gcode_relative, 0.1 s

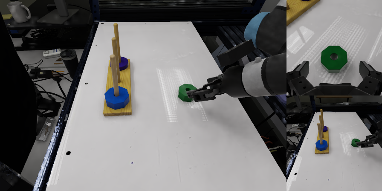R 389 115 66, 39 -59 -71, -83 -55 1, 85. Camera 579 467 411, -4 -69 -72, -100 6 0

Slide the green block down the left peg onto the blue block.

G91 G1 X2.3 Y-3.6 Z-4.5
